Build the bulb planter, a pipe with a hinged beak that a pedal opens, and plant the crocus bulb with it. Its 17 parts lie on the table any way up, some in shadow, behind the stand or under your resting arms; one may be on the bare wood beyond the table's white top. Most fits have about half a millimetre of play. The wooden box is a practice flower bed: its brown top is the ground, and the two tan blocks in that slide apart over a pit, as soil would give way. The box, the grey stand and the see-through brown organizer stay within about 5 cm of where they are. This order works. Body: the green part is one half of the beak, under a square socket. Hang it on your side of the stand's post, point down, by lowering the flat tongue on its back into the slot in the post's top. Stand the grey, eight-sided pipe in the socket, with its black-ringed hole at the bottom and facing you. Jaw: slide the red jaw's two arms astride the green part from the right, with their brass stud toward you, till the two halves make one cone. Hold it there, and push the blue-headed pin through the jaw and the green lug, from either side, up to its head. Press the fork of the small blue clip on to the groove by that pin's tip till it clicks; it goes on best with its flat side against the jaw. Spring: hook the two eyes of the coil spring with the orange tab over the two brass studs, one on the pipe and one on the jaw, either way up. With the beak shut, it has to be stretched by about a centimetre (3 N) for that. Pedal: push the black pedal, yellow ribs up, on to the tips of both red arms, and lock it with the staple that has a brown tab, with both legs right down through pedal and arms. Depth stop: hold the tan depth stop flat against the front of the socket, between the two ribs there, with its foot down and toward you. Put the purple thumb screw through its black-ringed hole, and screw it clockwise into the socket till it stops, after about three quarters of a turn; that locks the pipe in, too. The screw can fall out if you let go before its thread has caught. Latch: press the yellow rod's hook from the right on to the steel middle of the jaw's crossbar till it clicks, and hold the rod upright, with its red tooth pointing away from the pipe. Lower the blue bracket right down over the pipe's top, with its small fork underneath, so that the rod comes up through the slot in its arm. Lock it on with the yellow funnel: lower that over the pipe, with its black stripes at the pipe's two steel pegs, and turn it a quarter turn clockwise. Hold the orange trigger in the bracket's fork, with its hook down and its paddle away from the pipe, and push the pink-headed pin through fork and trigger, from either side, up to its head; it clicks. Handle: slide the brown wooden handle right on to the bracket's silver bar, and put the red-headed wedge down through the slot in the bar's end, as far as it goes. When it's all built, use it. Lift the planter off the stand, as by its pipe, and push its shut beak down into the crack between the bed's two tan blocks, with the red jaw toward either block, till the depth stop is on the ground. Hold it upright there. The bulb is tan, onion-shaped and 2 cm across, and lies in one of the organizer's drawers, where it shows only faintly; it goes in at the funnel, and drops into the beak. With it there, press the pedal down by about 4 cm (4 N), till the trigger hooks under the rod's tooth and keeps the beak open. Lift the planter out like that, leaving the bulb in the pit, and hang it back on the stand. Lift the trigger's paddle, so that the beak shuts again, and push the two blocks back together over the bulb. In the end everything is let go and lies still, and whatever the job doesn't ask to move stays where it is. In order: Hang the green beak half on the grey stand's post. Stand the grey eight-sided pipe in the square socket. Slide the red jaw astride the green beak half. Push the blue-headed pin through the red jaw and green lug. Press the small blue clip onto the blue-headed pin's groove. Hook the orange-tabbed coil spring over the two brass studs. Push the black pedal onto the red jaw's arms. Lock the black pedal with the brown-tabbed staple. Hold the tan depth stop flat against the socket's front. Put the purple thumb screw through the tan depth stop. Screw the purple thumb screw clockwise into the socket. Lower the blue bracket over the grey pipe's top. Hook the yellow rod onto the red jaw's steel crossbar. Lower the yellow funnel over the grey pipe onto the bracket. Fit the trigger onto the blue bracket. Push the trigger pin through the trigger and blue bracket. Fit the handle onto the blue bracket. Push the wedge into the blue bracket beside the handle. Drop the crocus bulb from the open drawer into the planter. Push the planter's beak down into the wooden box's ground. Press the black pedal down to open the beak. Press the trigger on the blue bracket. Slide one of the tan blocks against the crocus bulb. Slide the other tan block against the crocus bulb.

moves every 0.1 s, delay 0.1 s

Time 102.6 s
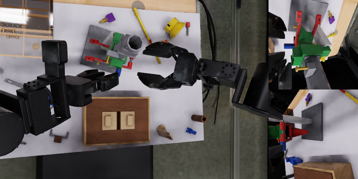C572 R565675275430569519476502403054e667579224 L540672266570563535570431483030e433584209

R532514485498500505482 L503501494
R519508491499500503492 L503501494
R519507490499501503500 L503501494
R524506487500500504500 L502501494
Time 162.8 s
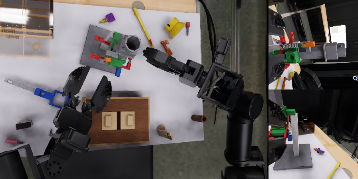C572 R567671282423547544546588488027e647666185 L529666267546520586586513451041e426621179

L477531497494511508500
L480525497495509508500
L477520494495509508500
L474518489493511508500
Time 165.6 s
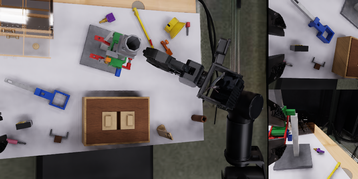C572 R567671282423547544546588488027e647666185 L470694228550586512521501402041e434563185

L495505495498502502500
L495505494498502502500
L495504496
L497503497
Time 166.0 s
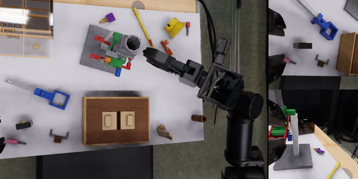C572 R567671282423547544546588488027e647666185 L469695226548587509519500402041e434563186

L499502498
L500501498
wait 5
L512508501
L523514503
L527512505500501498500
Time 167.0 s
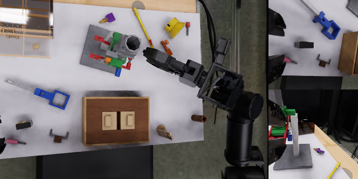C572 R567671282423547544546588488027e647666185 L472699226548587509519499402041e433565187

L520512504
L515512504
L513511502
L510508503
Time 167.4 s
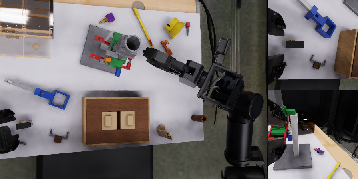C572 R567671282423547544546588488027e647666185 L479704228549587508519499402041e430571188

L507506502
L506505502
L505506502
L505506502
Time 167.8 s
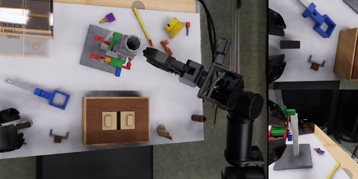C572 R567671282423547544546588488027e647666185 L481706228549587508519499402041e429575188

L504506502
L503505502
L501503502
L500501502
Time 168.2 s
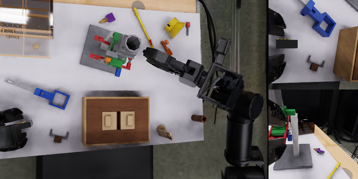C572 R567671282423547544546588488027e647666185 L482708228549587508519498402041e428577188

L499500502
L500500502
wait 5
L500500501500500500460
L499500500500500500460
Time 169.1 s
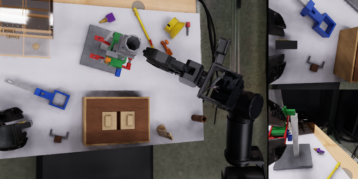C572 R567671282423547544546588488027e647666185 L482708228549587508519499402034e428577188

L499500500500500500467
L499500500500500500484
L499500500500500500484
L499500500500500500484
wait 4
L499487499
L498474498499500501490
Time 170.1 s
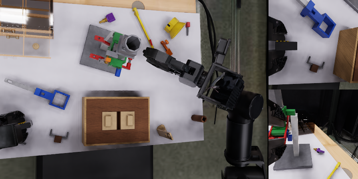C572 R567671282423547544546588488027e647666185 L482707228549587508519499402017e429575188

L504472509506503500490
L511478520513506498490
L515481524516507497490
L515481526517506497490
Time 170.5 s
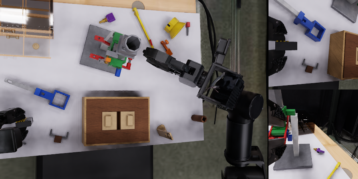C572 R567671282423547544546588488027e647666185 L485697234551584517512513402017e431569187

L516481526518506497490
L516482526518506497490
L516483525517506497490
L516484526518506497490
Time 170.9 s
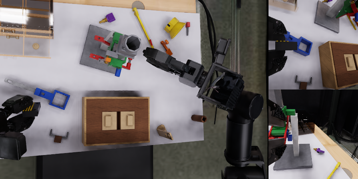C572 R567671282423547544546588488027e647666185 L490690245556576533505537407017e430571185

L515486528518505497490
L515487528518505497490
L516488529519504497490
L516489529519504497490
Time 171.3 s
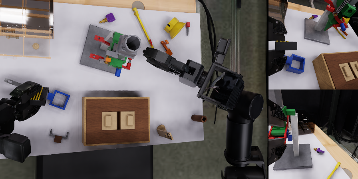C572 R567671282423547544546588488027e647666185 L496686256561564547500559420017e427577183

L516490528519504497490
L515490529519503498490
L516490528519503498490
L517489527519503498490
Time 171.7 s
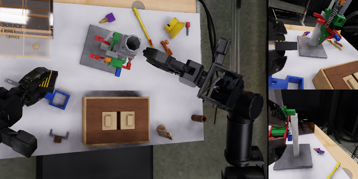C572 R567671282423547544546588488027e647666185 L502682267565548559498579438017e425589182

L517490526519502498490
L517489526519502498490
L517489525519502498490
L517488525519501498490
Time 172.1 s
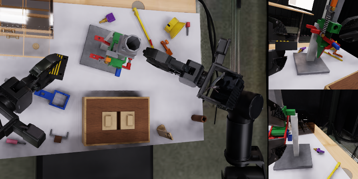C572 R567671282423547544546588488027e647666185 L508678276568530567497592462017e424605181

L517487525519501498490
L517485524518501499490
L510489516512500499490
L509489514510500499490
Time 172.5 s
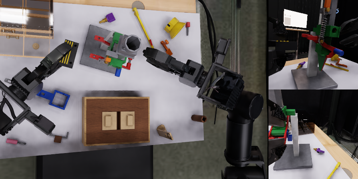C572 R567671282423547544546588488027e647666185 L514675284569514571497598483017e426620181

L509491514511500500490
L509490513511499499490
L507493510508499499490
L507495505505500499490
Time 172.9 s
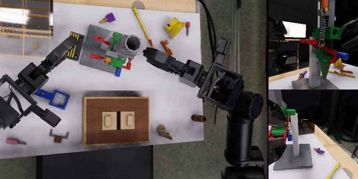C572 R567671282423547544546588488027e647666185 L517672289569505572497600496017e429627181

L507496503
L508497501
L508498501502500500490
L509497500
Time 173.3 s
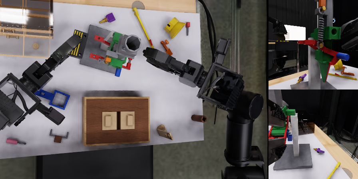C572 R567671282423547544546588488027e647666185 L520672289569503572497600499017e430630181

L508497500
L505497500
L502497500
L501498501
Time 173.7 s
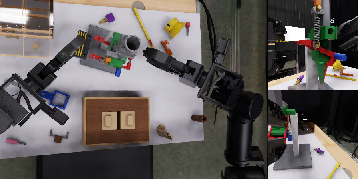C572 R567671282423547544546588488027e647666185 L522672289569503572497600499017e431632181

L501498501
L501498501
L500498500
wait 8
L503501500
L506501500
L506501499
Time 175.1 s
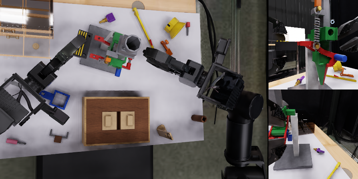C572 R567671282423547544546588488027e647666185 L523671289569502572498600500017e431632181

L503501499
hold
hold
L502499501
L502498501501500501490
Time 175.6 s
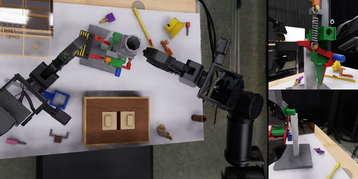C572 R567671282423547544546588488027e647666185 L523671289569502572498600500017e431633181

L501498501
hold
hold
hold
hold
L501499500500500499490
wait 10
L500500500500500499490
hold
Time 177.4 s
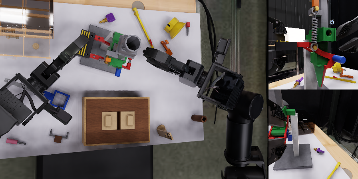C572 R567671282423547544546588488027e647666185 L524670289569501572498600501017e431633182

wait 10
L501500500
L503500499
L505500499
L506500498499501500490
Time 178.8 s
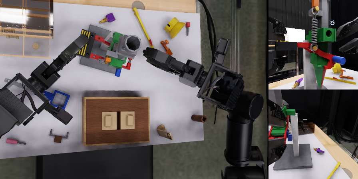C572 R567671282423547544546588488027e647666185 L524670290569500573499600501017e431633182

L505500498
L504500498
L504500498
L504500498
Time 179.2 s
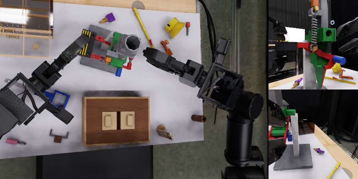C572 R567671282423547544546588488027e647666185 L525670290569501572499600500017e432634182

L503500497
L503500497
L503500497
L503500498
L503500498
L503500498
L503500498
L503500498
L502500498
L502500498
L502499497
L503498497
L502499498
L498500500
L497500500
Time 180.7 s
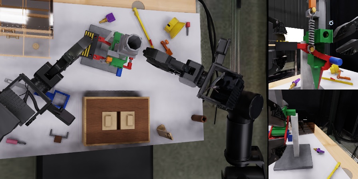C572 R567671282423547544546588488027e647666185 L526670289570501571499600500017e432634182

L497501499
L497502500
L498503501
L498502502
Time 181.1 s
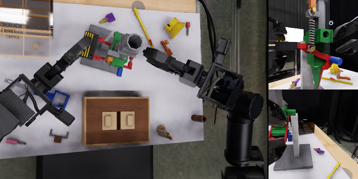C572 R567671282423547544546588488027e647666185 L526670288570501571499600500017e432634182

L498502503
L498501502
L497501501
L499501501
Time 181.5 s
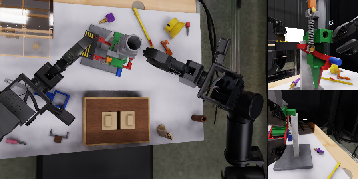C572 R567671282423547544546588488027e647666185 L526670289570501571499600500017e432634182

L500502501
hold
L499501501
L498501501
L498501501
L498501501
L498501501
L498501501
L498501501
L499501501
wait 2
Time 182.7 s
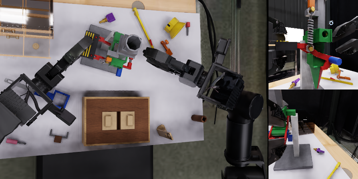C572 R567671282423547544546588488027e647666185 L527670289570501572499600500017e432635182

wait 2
L502501500500499499490
L505501499
L506501498
L506501497
L507501497500499500490
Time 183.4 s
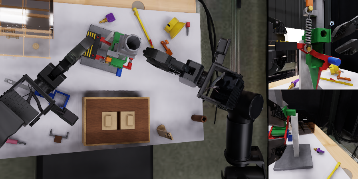C572 R567671282423547544546588488027e647666185 L528670289569500572500600500017e433636182

L506501497
L504501498
L501501499
L501501499
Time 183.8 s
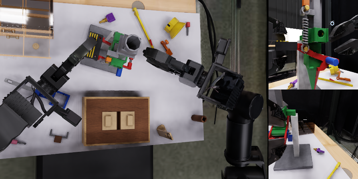C572 R567671282423547544546588488027e647666185 L529670288568500573500600500017e433637181

L501501499
L501501499
L501501499
L501501499
L501501499
L501501499
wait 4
L501501499499500500516
L501501499499500500516
L501500499500500500514
L500498500501500500507
L499498501
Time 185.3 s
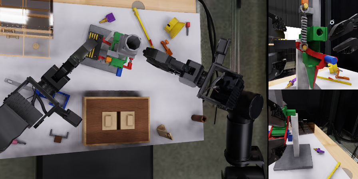C572 R567671282423547544546588488027e647666185 L530671288569501573499600499032e433637181

L499498501
L499497501
L499497501
L490498493
L481498485
L474500479
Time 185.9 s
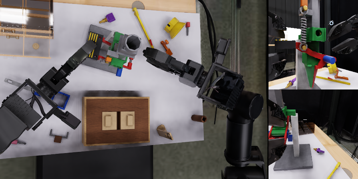C572 R567671282423547544546588488027e647666185 L527671284569501573500600500032e431632180

L473500476500501502500
L480500482
L485504485499505508500
L486507483499509513500
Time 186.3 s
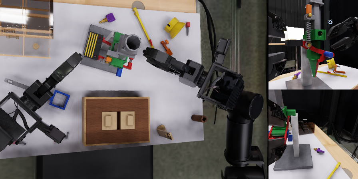C572 R567671282423547544546588488027e647666185 L519672276571505570495600498032e426619179

L489510484498511517500
L495513485497510517500
L500511488497509517500
L502511489496509517500
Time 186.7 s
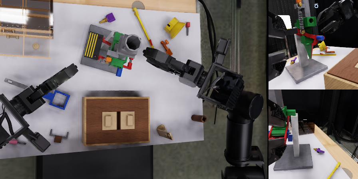C572 R567671282423547544546588488027e647666185 L516680268576528558470595494032e424608181

L503509489497509517500
L502509489497509517500
L501509487497509517500
L501508488497508517500
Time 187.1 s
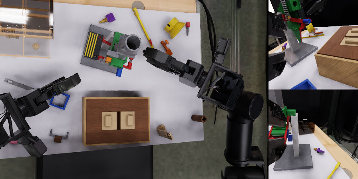C572 R567671282423547544546588488027e647666185 L517686262573551546447584492032e424603182

L500508486498508517500
L500506485498508517500
L498507482498508518500
L498506482498508517500
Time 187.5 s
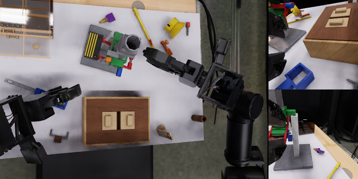C572 R567671282423547544546588488027e647666185 L516692254561571534425566494032e424603182

L497506480498508516500
L496505481499508516500
L494505479499509517500
L494505478498509517500
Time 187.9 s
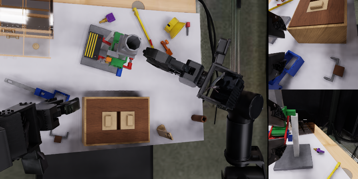C572 R567671282423547544546588488027e647666185 L513696244544587524411545501032e424607182

L494506478499508517500
L495506478499508516500
L495507477499508515500
L497506481499507512500
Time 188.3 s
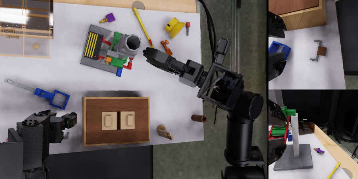C572 R567671282423547544546588488027e647666185 L508700234522596517403521510032e426616183

L499504484499506509500
L501501493500503504500
L501500494500502503500
L498501493500502505500
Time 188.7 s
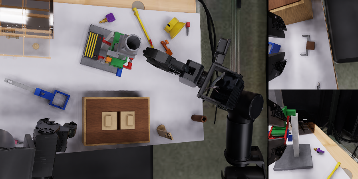C572 R567671282423547544546588488027e647666185 L507702229513598515402511516032e428624183

L500501492500503505500
L500500493500502504500
L500500494501502503500
L500500495501502503500
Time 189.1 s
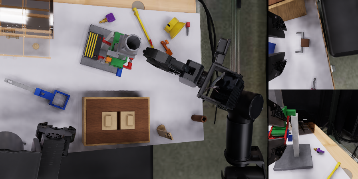C572 R567671282423547544546588488027e647666185 L507703225507599514402504519032e429627184

L500501494500502503500
L500501495500502503500
hold
L502499501
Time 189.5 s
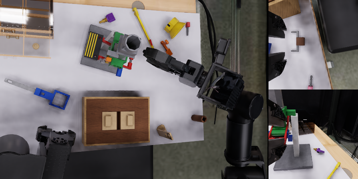C572 R567671282423547544546588488027e647666185 L506703223503599513402500521032e430629184

L501498502
L501498502
L501499503
L500499503
L500499502
L500499502
L500499502
L500499502
L500499502
L500499502
L500499502
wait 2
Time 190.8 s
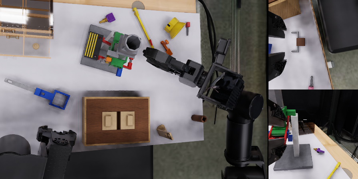C572 R567671282423547544546588488027e647666185 L506703223503599514402500521032e430629183

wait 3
L500503487500500500505
L499506476499500500505
L499507470
L499505480
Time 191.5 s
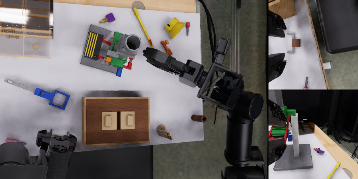C572 R567671282423547544546588488027e647666185 L506704218503599514402500521036e429627182

L500508488
L500512493
L500513493
L501511494
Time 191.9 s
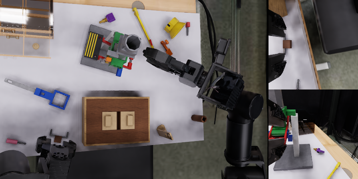C572 R567671282423547544546588488027e647666185 L506708214503599514402500521037e428626180

L501507495
L501507497
L500508499
L500509499
